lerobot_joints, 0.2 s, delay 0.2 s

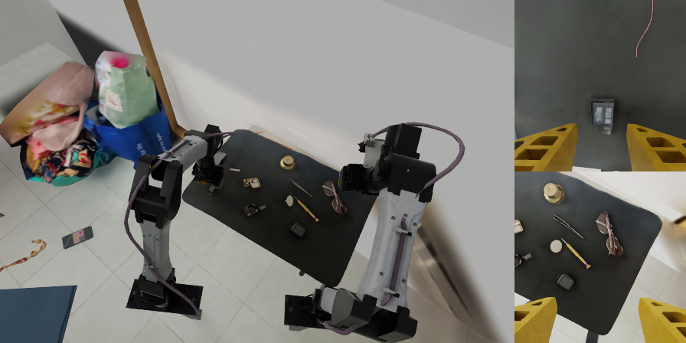R joints -13 77 97 -83 -7 -11, 277 -272 317, 46 2 -89, 0 -100 -2, 60. L joints -10 120 88 -58 1 3, 384 161 39, -1 0 -100, -23 -97 0, 36. Camera -100 -32 930, 53 3 -85, 9 -100 2
{"right_j1.pos": -12.8, "right_j2.pos": 77.1, "right_j3.pos": 96.9, "right_j4.pos": -83.2, "right_j5.pos": -6.8, "right_j6.pos": -10.9, "right_grip.pos": 64, "left_j1.pos": -10.0, "left_j2.pos": 120.4, "left_j3.pos": 87.5, "left_j4.pos": -57.9, "left_j5.pos": 0.7, "left_j6.pos": 3.0, "left_grip.pos": 38}

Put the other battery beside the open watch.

{"right_j1.pos": -13.1, "right_j2.pos": 76.3, "right_j3.pos": 97.5, "right_j4.pos": -83.2, "right_j5.pos": -6.6, "right_j6.pos": -11.1, "right_grip.pos": 64, "left_j1.pos": -9.9, "left_j2.pos": 120.7, "left_j3.pos": 86.9, "left_j4.pos": -57.0, "left_j5.pos": 0.9, "left_j6.pos": 3.0, "left_grip.pos": 37}
